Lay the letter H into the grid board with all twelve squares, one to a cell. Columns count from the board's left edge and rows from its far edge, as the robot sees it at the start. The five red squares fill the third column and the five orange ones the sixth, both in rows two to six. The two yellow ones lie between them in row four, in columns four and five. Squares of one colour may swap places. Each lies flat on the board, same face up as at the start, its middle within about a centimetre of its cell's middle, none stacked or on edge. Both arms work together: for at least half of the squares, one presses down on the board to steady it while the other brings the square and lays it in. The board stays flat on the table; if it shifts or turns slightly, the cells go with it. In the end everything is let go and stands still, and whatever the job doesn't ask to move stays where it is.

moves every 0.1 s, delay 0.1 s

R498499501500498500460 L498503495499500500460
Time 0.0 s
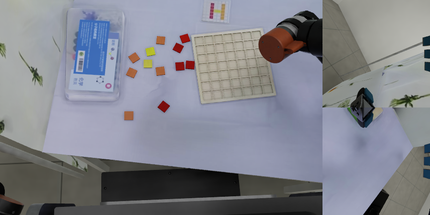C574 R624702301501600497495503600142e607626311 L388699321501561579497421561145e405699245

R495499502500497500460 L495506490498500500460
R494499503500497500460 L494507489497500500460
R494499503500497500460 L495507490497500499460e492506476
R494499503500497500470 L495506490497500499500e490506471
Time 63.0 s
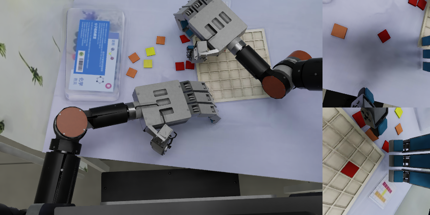C574 R519718364493599513514514402018e614650307 L506718296485598487566520573141e432689233

R500496500
R500495500
R501498498499501500512
R502500496498503499512
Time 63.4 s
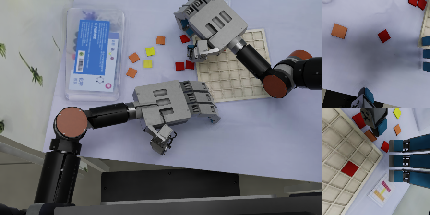C574 R519717364494599512513513402023e614649308 L506718296485598487566520573141e432689233

R502500495497503499506
R501501495497502499500e499495501
R501501496498502499500e498495501
R500499497
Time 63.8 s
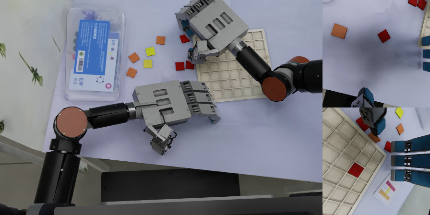C574 R520717362496600509509509401028e615648308 L506718296485598487566520573141e432689233

R501500497499502499500
R501500497498502499500
R500500497498501500500
R501500498499502499500
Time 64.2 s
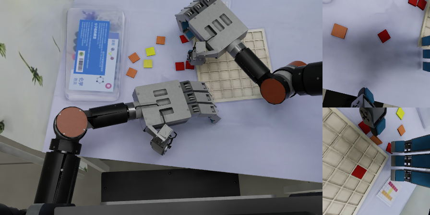C574 R520717361497600507507507401028e615648308 L506718296485598487566520573141e432689233

R501500497
R501500497499501500500
R501501498498501499500
R500501498
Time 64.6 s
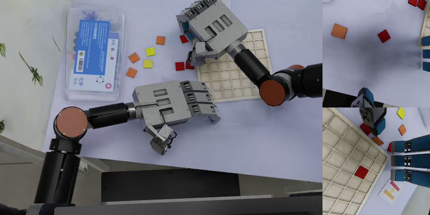C574 R520717360499600506505506400028e615648308 L506718296485598487566520573141e432689233

R500500498499502500500
R501500498
R500500497
R500498499
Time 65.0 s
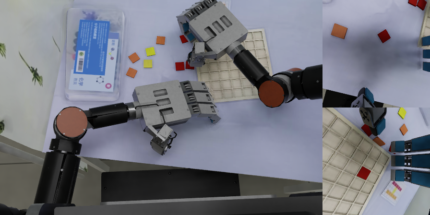C574 R520717359499600504503504400028e615648308 L506718296485598487566520573141e432689233

R501497500
R501498500
hold
hold
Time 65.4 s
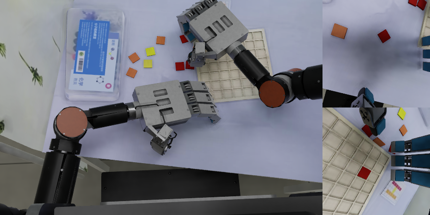C574 R520717359499600504503504400028e615648308 L506718296485598487566520573141e432689233

hold
R500506500499501499500
R500511501
R499509500
R500508499
R500509499
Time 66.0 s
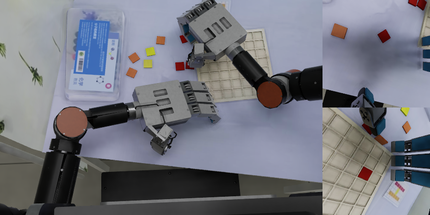C574 R521721359500600503502503400028e614649307 L506718296485598487566520573141e432689233

R499506500500500500493
R499502500500500500493
R500501499500500500485
R500500499500500500488
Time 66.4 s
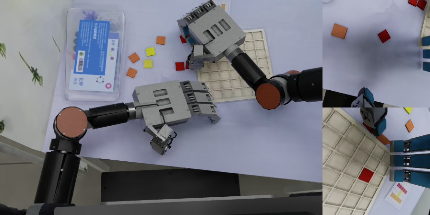C574 R521722359500600503502503400017e613651307 L506718296485598487566520573141e432689233

hold
hold
hold
hold
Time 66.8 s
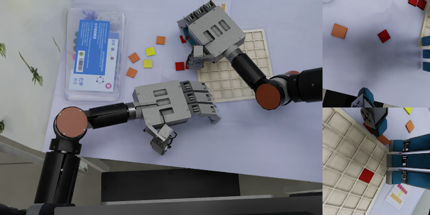C574 R520722359500600503502503400012e613650307 L506718296485598487566520573141e432689233

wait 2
R500495500
R500491500
R500488501500500494500
R500486501500501487500
R498489499500500490500
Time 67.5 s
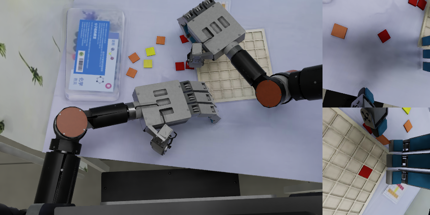C574 R521719360508600504502504400012e613647308 L506718296485598487566520573141e432689233

R498489499499500490500
R499487500500501486500
R497489499500500491500
R498495499
